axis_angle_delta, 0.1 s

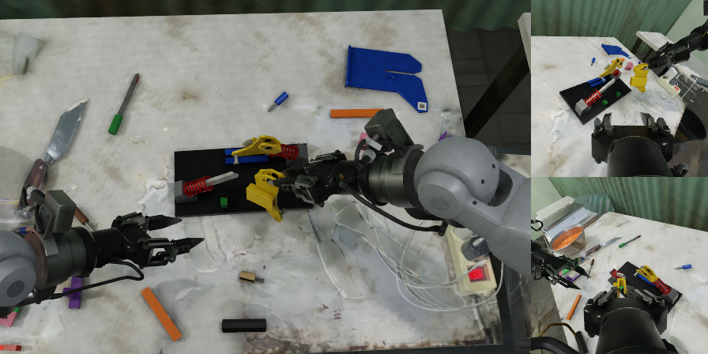R 425 -41 176, 26 71 -65, 74 -59 -34, 18. L 359 107 135, 30 -72 -62, -66 -63 42, 61. Camera 119 -7 996, 35 -2 -94, -5 -100 0

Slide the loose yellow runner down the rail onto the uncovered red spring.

right position: 3.2 1.3 0.4; rotation: -0.60 -0.28 0.75 25.7; gripper: 0.0
left position: 0.1 0.3 -0.3; rotation: -0.24 0.68 0.70 0.8; gripper: 6.2
